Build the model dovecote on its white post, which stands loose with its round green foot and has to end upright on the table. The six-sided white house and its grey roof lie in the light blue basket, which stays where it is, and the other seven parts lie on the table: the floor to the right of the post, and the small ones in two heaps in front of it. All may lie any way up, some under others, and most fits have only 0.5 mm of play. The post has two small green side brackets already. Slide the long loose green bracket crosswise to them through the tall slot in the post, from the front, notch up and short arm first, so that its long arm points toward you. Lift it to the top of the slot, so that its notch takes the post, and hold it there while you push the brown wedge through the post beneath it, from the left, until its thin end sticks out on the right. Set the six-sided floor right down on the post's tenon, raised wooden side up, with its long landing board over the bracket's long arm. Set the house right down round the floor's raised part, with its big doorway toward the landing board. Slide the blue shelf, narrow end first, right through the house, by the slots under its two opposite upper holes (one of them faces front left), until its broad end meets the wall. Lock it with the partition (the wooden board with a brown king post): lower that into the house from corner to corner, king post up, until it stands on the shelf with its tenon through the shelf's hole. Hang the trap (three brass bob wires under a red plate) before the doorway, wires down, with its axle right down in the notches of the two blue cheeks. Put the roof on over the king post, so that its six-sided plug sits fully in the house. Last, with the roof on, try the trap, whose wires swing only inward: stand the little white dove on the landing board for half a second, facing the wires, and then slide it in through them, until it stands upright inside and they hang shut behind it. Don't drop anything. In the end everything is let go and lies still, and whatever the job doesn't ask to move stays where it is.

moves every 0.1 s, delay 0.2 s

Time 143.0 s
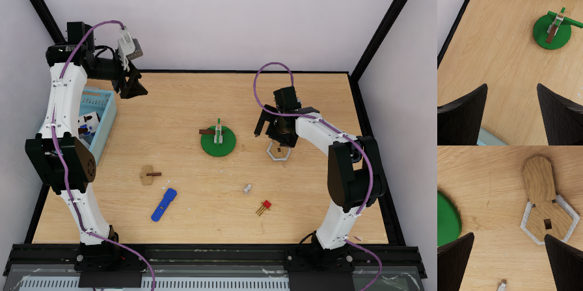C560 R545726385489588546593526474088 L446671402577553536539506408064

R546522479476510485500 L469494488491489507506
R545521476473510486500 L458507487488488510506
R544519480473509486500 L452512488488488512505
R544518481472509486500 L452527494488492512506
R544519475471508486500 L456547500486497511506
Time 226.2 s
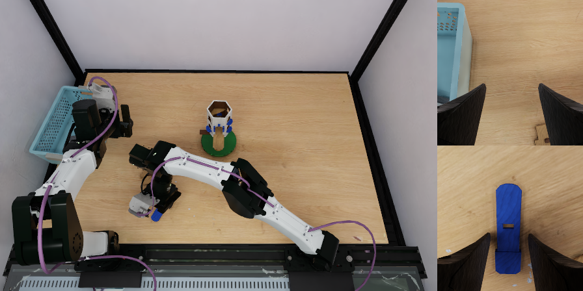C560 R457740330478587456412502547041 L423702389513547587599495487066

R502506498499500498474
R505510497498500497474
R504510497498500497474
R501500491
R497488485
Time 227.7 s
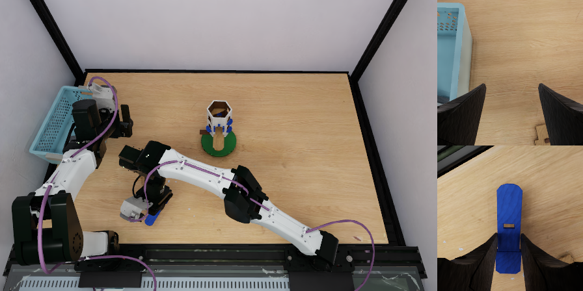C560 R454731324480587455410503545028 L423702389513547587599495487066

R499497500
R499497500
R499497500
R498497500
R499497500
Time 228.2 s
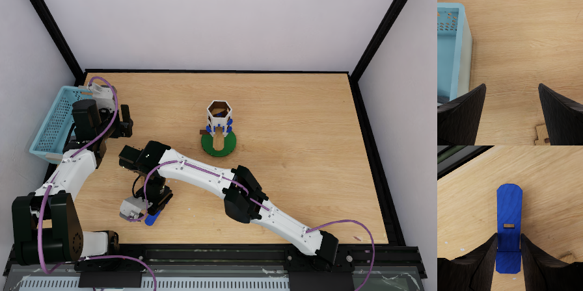C560 R454731324480587455411504546028 L423702389513547587599495487066

R499497500
R505494503501508498490
R510491506501516495490
R514486508502523493490
R512476512504527494490
R511472514506529495490
R511473515506530494490
R513478516505531493490
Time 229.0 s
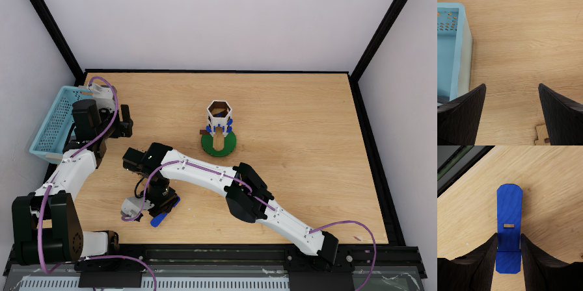C560 R460731323482588456422514561028 L423702389513547587599495487066

R514481516505531493490
R516484516504532492490
R516482516504532493490
R514480517505532494490
R514480516505532495490
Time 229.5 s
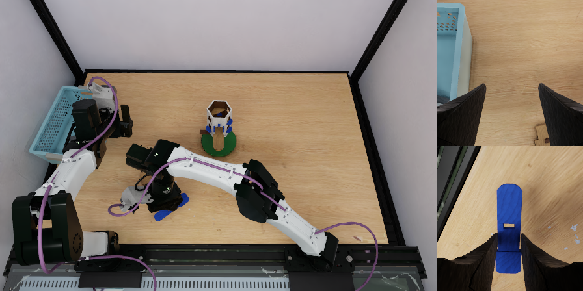C560 R466725323480592465448520583028 L423702389513547587599495487066

R514480515505533495490
R514481515504533495490
R513482515504533496490
R513483516504533496490
R513484515505533496490
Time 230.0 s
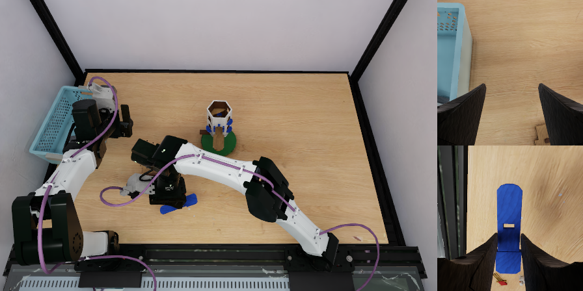C560 R471720323479594474482523596028 L423702389513547587599495487066

R512484515505533496490
R512484515505533497490
R512484515504533497490
R512485516504533498490
R511485517505534498490
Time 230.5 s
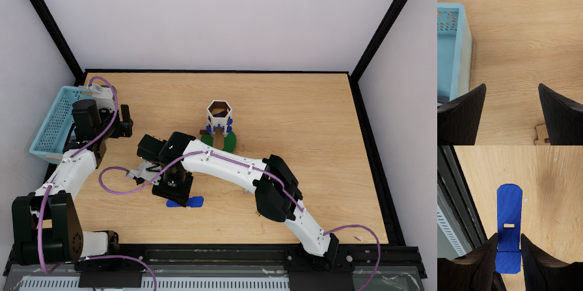C560 R476716324479596483522522595028 L423702389513547587599495487066

R512486516505534498490
R511487516505533498490
R510487517504533498490
R510488518504533499490
R511489519504534498490
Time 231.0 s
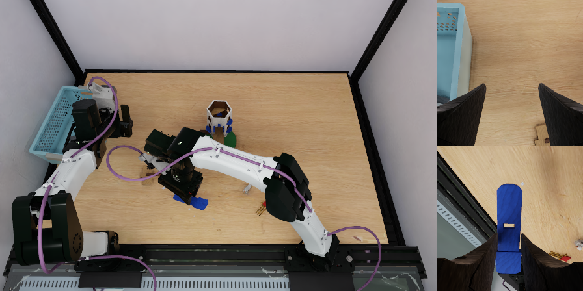C560 R480712324480597490555520581028 L423702389513547587599495487066

R514490518504534498490
R513489519505534498490
R514490518504533498490
R513490520505533498490
R514492520504533498490
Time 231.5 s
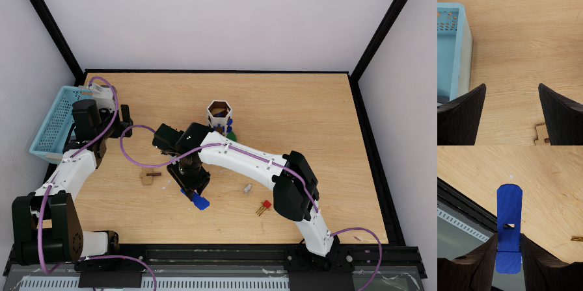C560 R483710327482598497581517556028 L423702389513547587599495487066

R515493520504534498490
R517494520504534497490
R517494522504534497490
R517494522504533497490
R518495521504531497490 L512498491500503500500
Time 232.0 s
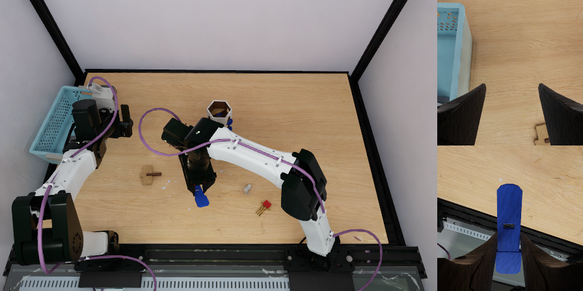C560 R486709330484599501595515526028 L423702389513547587599495487066

R519497520503528497490 L525497483500507500500
R518497518503525497490 L534496475500509500500
R518497518503524497490 L542502467497513500500
R518498519503523496490 L541512462494514500500
R518498518503523496490 L537517462492515500500
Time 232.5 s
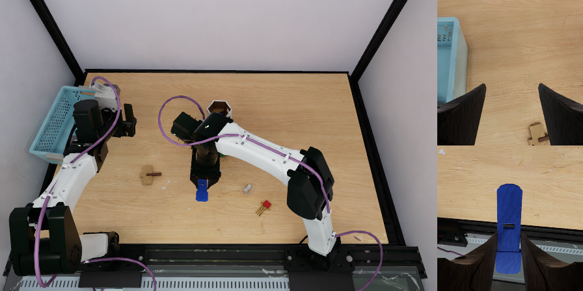C560 R489708334487599505599513492028 L431694386520541589598497479066

R519498519503523496490 L537519461491516501500
R521499518503523495490 L540519460491518501500
R522499518503522495490 L541519461491519502500
R523500518503522494490 L542520461491520502500
R524501518502523494490 L541521461491520502500
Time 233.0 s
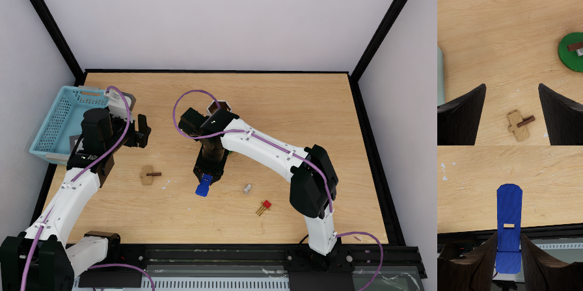C560 R491709338491599506594511468028 L445691375535540585593497463066

R524501518502522494490 L540522462492520503500
R525502518501522494490 L540523462492519503500
R526502517501522494490 L540524463492519503500
R525501516501521494490 L537524466492517503500
R522501513502516494490 L526524473493513503500
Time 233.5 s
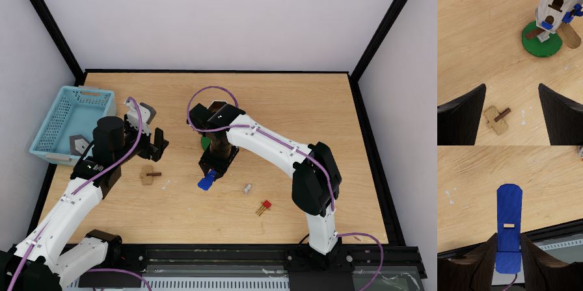C560 R495710343494600505585507448028 L459690366551541576584497445066

R520500512502514494490 L521524477493511504500
R520501510502512494490 L518524480494509503500
R520501510501511494490 L518523480494509504500
R521501510501510494490 L516523482494508504500
R519501509502509494490 L512522486494506503500
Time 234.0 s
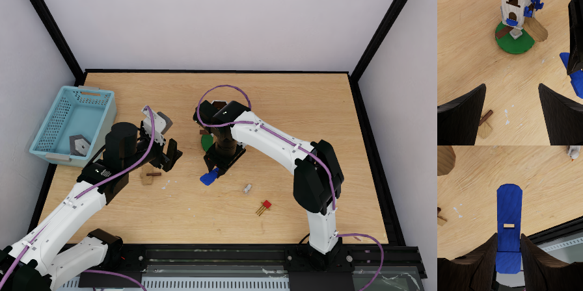C560 R499711346497600503575504433028 L470691358562542566574497433066

R518501508502508494490 L509522488494505503500
R517501507502507494490 L508522489495504503500
R517501507502506494490 L509522489495504504500
R518501508502506494490 L509522489495504504500
R518502508501506494490 L508521491495503503500
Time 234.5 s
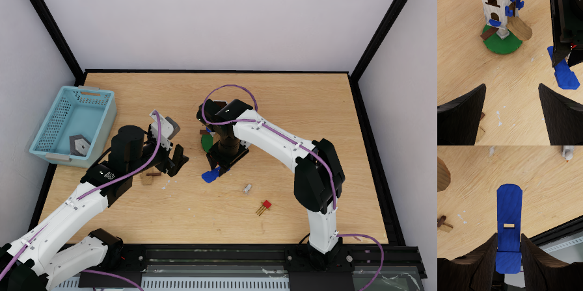C560 R500711347498600503569503428028 L475691355566542562569497428066

R517502507502505494490 L504521494495502503500
R516502506502504494490 L501520496495501503500
R515502505502502494490 L500520497495500503500
R515501505502502494490 L500519497496500503500
R515501504502502495490 L500519497496500503500
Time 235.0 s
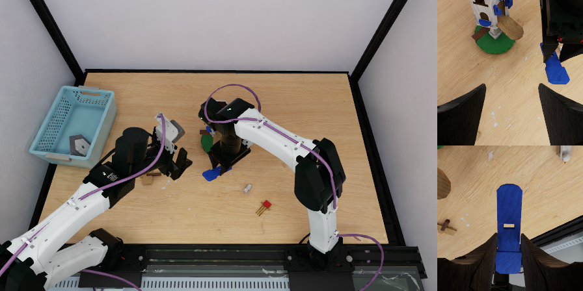C560 R501711348499600502567503426028 L477692353568543560567496426066

R513501504502501495490 L500519496496500503500
R510500503501501497490 L500517496496501503500
R505498502 L500511498497500502500
R501497501 L500504499
R499497500
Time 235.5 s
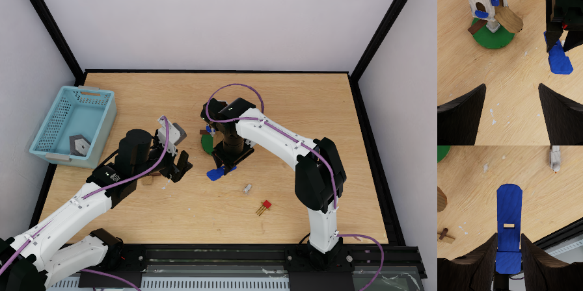C560 R504712349504600503566500425028 L477696353567546558567496426066

R499498500
hold
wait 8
R503502503499505499490 L513502493500504500500
R508505506498511498490 L526505487500508500500
R511506508497514498490 L534507484500510500500
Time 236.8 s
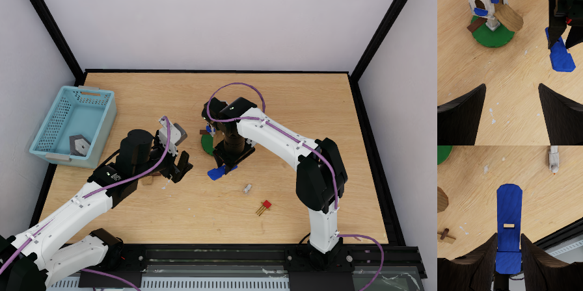C560 R505712349504600504565500424028 L477697352567547558567496426066

R510507507496513498490 L527506490500508499500
R506507503497509498490 L522505497501505499500
R502506499497506498490 L519501500502503498500
R499506497497503498490 L521501500503503498500
R499506497497502498490 L519500500502503498500
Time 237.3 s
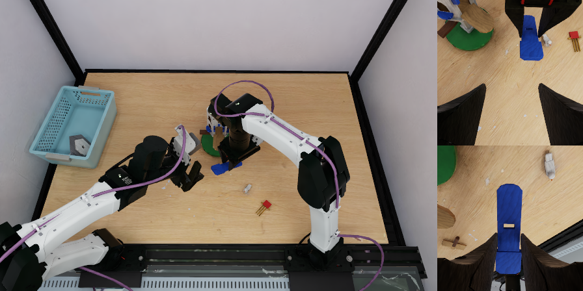C560 R508712353505600503557499418028 L486700346572549549558495419066

R499506497497502499490 L516499502503502498500
R498506498498502499490 L513498503502501498500
R498506498 L513497502503501498500
R498506498 L512497502502501498500
R498506498 L512497503502501498500
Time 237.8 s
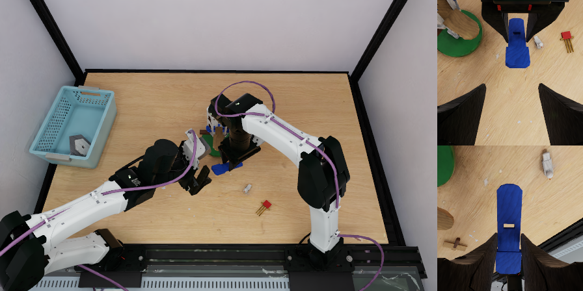C560 R508712352506600502555498416028 L492702344574550545555495416066

R498504498 L511497503502501498500
R499501498 L509496504502500497500
L507493505503500497500
L505493506503500497500
L504494505503500498500
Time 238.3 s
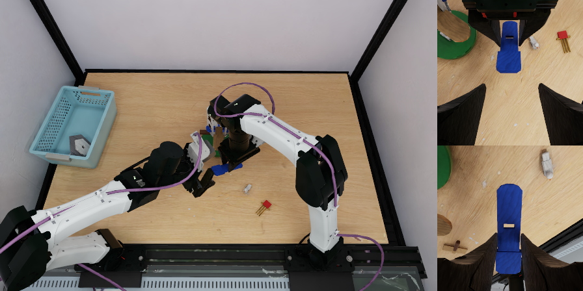C560 R508713352507600500554497416028 L495703343575550544553495416066

L504495505
L504495505
L504496504
L502497503
L502496502
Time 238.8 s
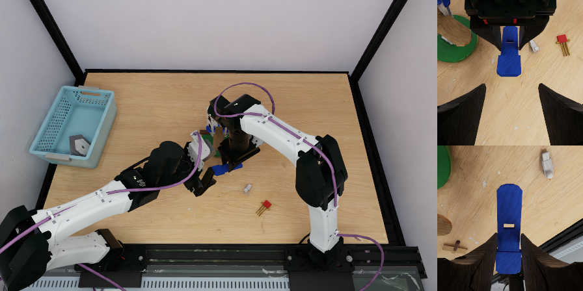C560 R508713352507600500554497416028 L495702344575548545553495416066

L501497501
L500498501
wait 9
L505503504500500500491
L509507507499500500491
L512509509499501500493
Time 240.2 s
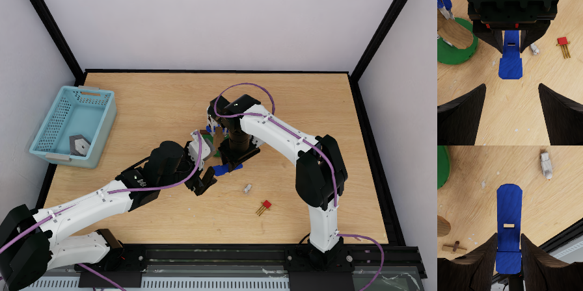C560 R508714352507600500554496416028 L496702344576547545553495416064

L512508509
L511503508
L510499508
L510498507
L510499506
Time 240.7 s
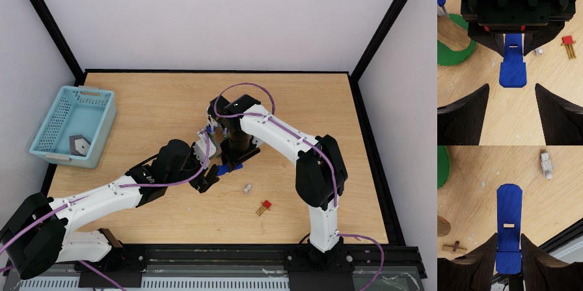C560 R508714352507600500554496416028 L499707347574550544554495416057

L509501506500501499500
L507500504
L506499503
L504498501
L503498500
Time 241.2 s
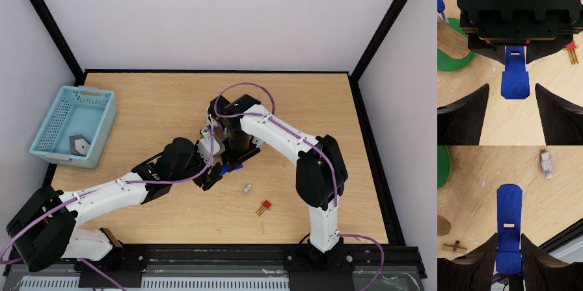C560 R508713352507600500554496416028 L501708349574550544554495416057

L503498500
L503498500
L503498500
L502498500
L501499499
hold
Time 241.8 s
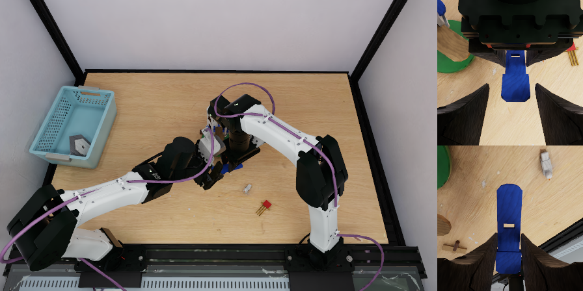C560 R508713352507600500554497416028 L501708349575549545554495416057

hold
hold
hold
L500500500500499500460
L499500500500499500460
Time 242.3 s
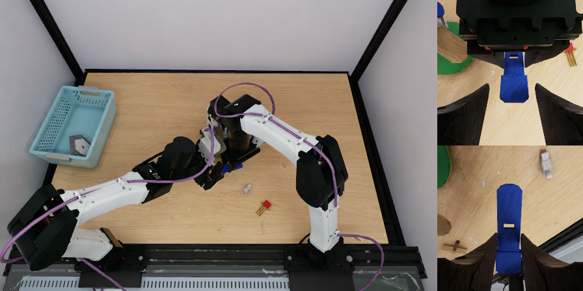C560 R508713352507600500554497416028 L502707349576549544553495415057

L499500500500499500460
L499500501500499500468
L499500501501499500468
L499500501500499500468
hold
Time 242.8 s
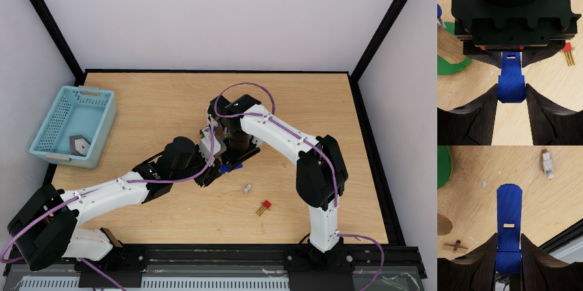C560 R508713352506600501554497416028 L502707349576549543552494415033

hold
hold
hold
R500500500499500500514
R500500500499500500514
R500500500499500500513
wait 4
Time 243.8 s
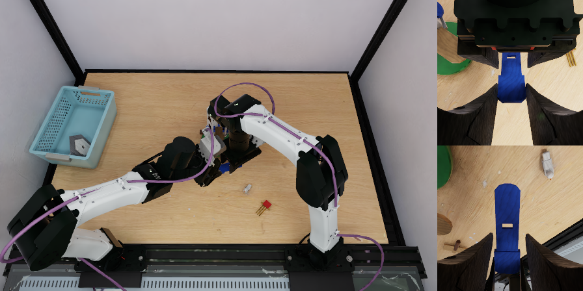C560 R508713352506600500554497416040 L502707349576549544553494415033

R501491502
R503481504
R504472506
R506469506
R508480504
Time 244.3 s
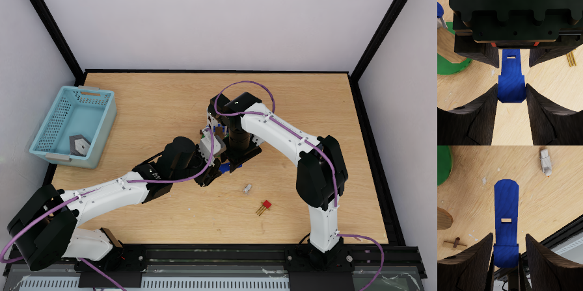C560 R508710352506600501554497416040 L502707349576549544553494415033

R509492502498501497500
R508502500497501497500
R506505501498501498500
R504505503
R503505504
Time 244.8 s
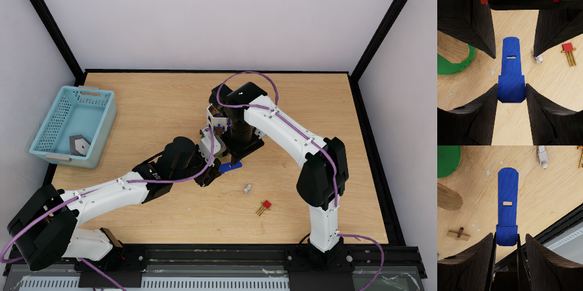C560 R509702353505600501555498417040 L502707349576549544553494415033

R503505504
R502505503
R501504502
R500504501
R500503501
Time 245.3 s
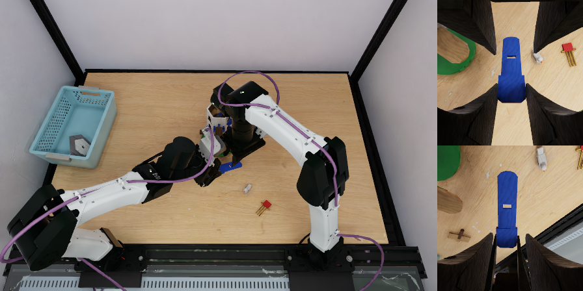C560 R510703353506600500554497416040 L502707349576549544553494415033

hold
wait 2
R499499504503495500500 L485503501503501497490
R498497508505489501500 L470505502506502494490
R498495511507485501500 L460507501508503492490
R498493513509483502508 L457499497510504491490
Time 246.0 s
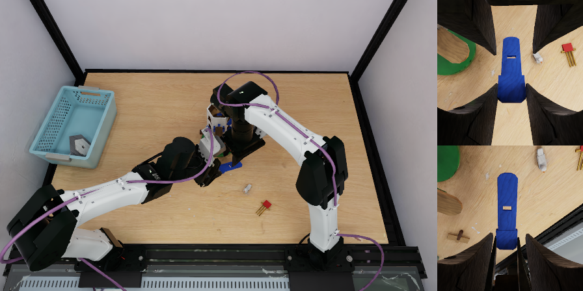C560 R510703353506600500556497417040 L500708349576548544553494415033

R498490515511482502508 L463490491512508490490
R497488516512482503506 L467486486512510490490
R498486517513481504505 L467482492512510491490
R499483517514480504505 L468482498510510492490
R500481516514481504500 L471484501508511494490
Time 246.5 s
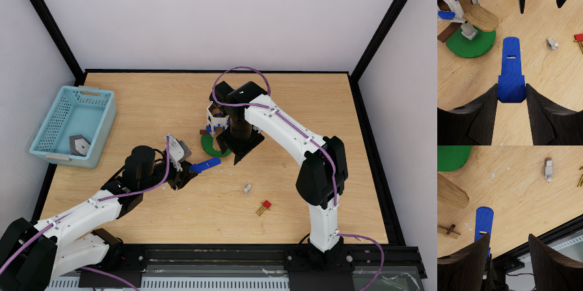C560 R509703355503600506570502429048 L482706349580533550554496416033

R502478514514481504505 L480487509505511497490
R502477513515481505500 L488488515502511499490
R502476512515482505500 L495485522501510500490
R502476513515481505500 L498480532502508500490
R502475514516480506500 L500481535501507500490
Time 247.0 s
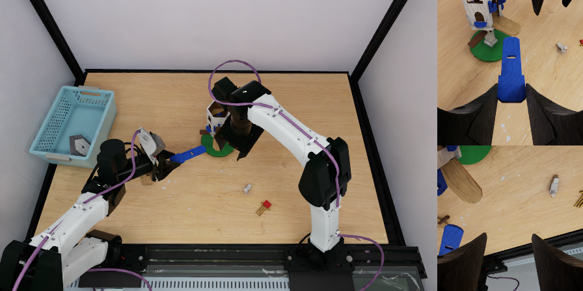C560 R510702358498599514584510447056 L471700355583523550552498415033

R502477514515481505500 L502489530500507501490
R502476513515479506508 L502492532499506501490
R500473514516477507508 L503492533499505501490
R498476511514481507506 L502495525498504501490
R498475510515480507505 L501499513498503501490
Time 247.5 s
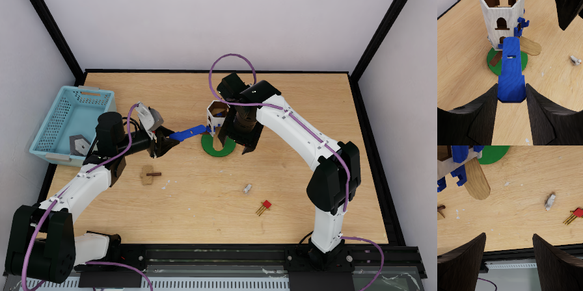C560 R512698361491597523593517468061 L470692370585521548549500413033

R497474510515477508500 L500505500497503501490
R498472511516474509507 L500506497497503501490
R498469513518472510500 L500506497497503501490
R497469514519471510507 L500506497498503501490
R496469513519470510500 L500505498498503501490
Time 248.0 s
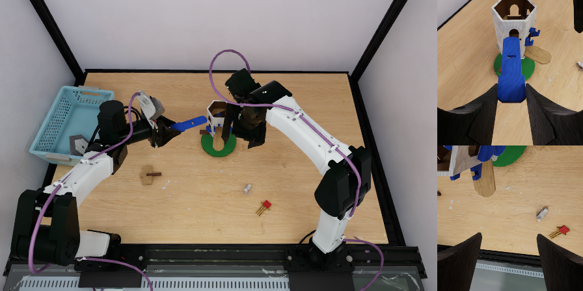C560 R514695363481594529597522493070 L471690375586521547548501412033

R494469513519469510507 L500503499
R494470513519469510505
R494471513519469510507
R494470512519469510505
R493470512520469510507
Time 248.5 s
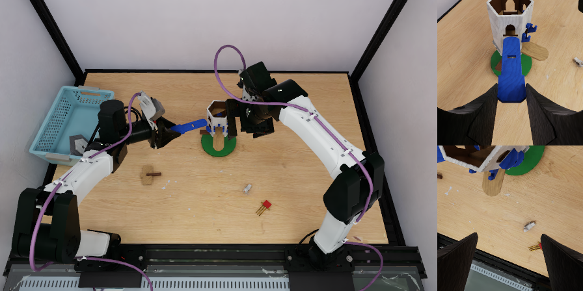C560 R517691366465588532593527527080 L471692374587523544546499411033

R492470512520469511505
R491470513520468511505
R490471513520468511500
R489472515521468511500
R487472517521468512500
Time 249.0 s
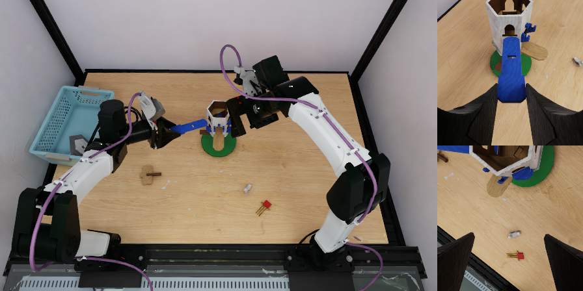C560 R519688370450582529577527558088 L471692374587523544545499411033

R484473520521467512500
R482476523521467512500
R480481524520467511500
R479485522519467510500
R478487522518468510500
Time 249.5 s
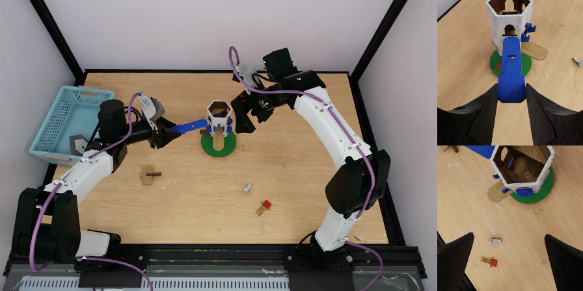C560 R519686375436573522552520583089 L471692374587523544545499411033

R478488520516470510500
R481488514513476509500
R483489510511480509500
R484488507509483508500
R485486507508486508500
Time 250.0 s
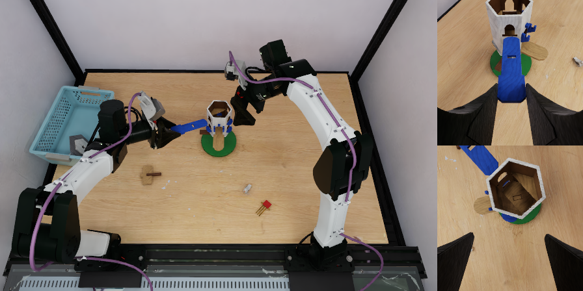C560 R515688385427567511523509597089 L471692374587523544545499411033

R485486507507488508500
R487489505506489507500
R488488505505490507500
R487488506505490507500
R488487504505491507500
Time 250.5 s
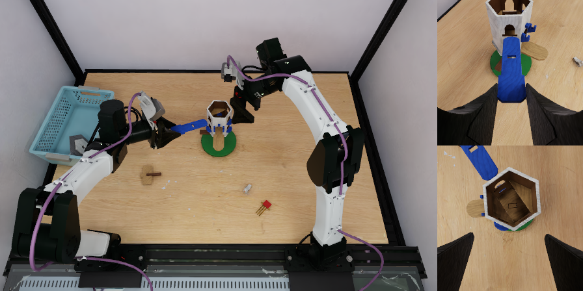C560 R513690388425565505510504599089 L471692374587523544545499411033

R490487501503493507500
R492486498503495507500
R492484498502496507500
R492484499502497507500
R492484499502497507500
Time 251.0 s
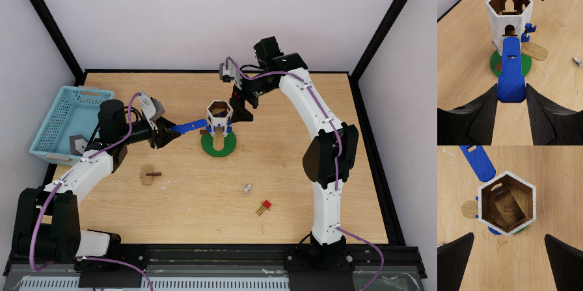C560 R512691390424565502505502600089 L471692374587522544545499411033

R493485499502498506500
R495488500502498504500
R497492500502499502500
R499494501
hold
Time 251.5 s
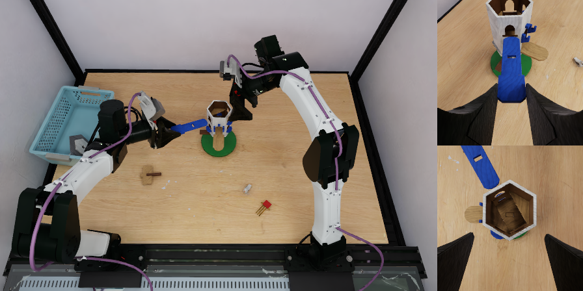C560 R510688389421561501502501600089 L471692374587522544545500411033

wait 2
R494505499500500500500
R487509498
R487510499
R484512498499500501500
R483510497
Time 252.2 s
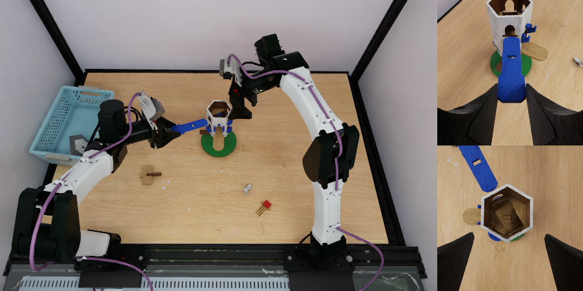C560 R509688390420560502502500600089 L471692374587522544545500411033

R482512497
R485509496
R486507497499500501500
R488507497
R488509497
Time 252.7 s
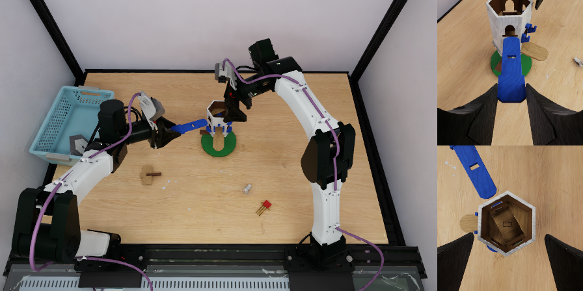C560 R506691390419559501501499600089 L471692374587522544545500411033

R486510496
R485511495
R487510495
R490510496
R493508497
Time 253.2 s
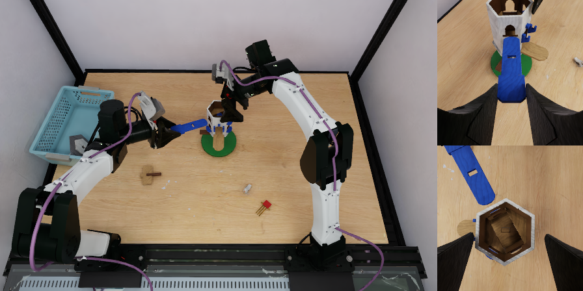C560 R503692391419558502501498600089 L471692374587522544546500411034

R494507497
R495508497
R495508497
R496507497
R497505498
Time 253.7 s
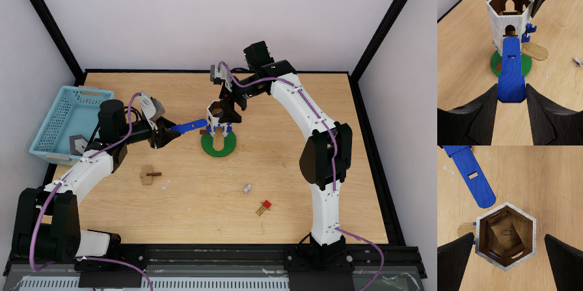C560 R502693390418558501501499600089 L471692375587522544546500411034

R499504500
R501504501
R502503502
R502502502
R501501501
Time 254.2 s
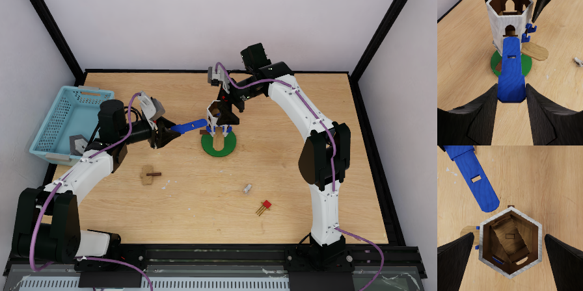C560 R501694389419558500501501600089 L471692375587522544546500411034

hold
hold
R500500500500500501486 L501501500
R500500500500500501486 L503502500500500499490
R500500500500500501475 L503503501501500498490
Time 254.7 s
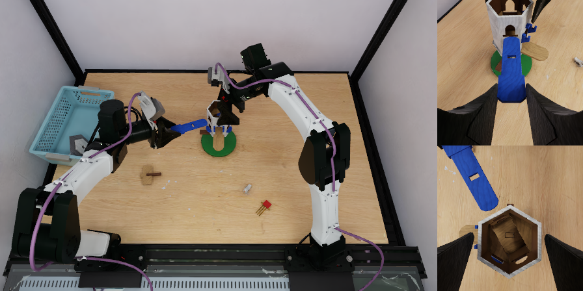C560 R501694389419559501501500600087 L471692375587522544546500411034

R500499500500500501485 L504504501
R500499500500500501489 L504505500500500498490
R500499499500500501491 L505508498499500498490
R499500499500499501491 L504509497499500497490
R499501498501499501491 L504511496498500497490
